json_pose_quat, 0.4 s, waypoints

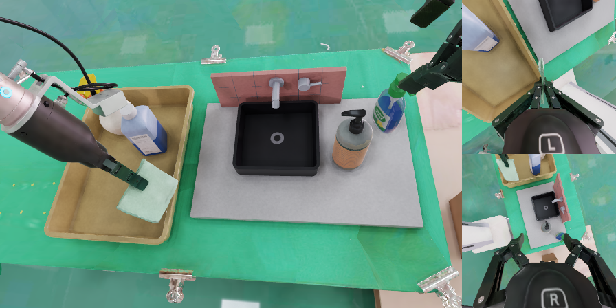R 435 -124 377, 11 42 -90, 97 -24 1, 96. L 337 298 170, -7 -33 -94, -43 -84 32, 5. Camera 142 -2 700, 43 22 -88, 11 -98 -19
{"right": {"position": [0.435, -0.124, 0.377], "rotation": [0.136, -0.767, -0.602, -0.178], "gripper": 0.096}, "left": {"position": [0.337, 0.298, 0.170], "rotation": [0.169, 0.960, -0.221, 0.005], "gripper": 0.005}}

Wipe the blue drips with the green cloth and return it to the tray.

{"left": {"position": [0.316, 0.352, 0.174], "rotation": [0.095, 0.863, -0.497, -0.006], "gripper": 0.000}}
